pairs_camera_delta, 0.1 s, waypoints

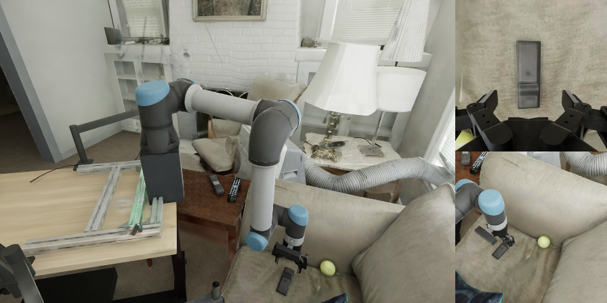R 259 496 1010, -4 91 41, -87 -23 43, 85. Camera 866, 0 -88 -48

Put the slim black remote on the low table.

position x=+0 y=+3 z=+0 rotation rx=+0.3 ry=-0.1 rz=+0.0 grip=+1
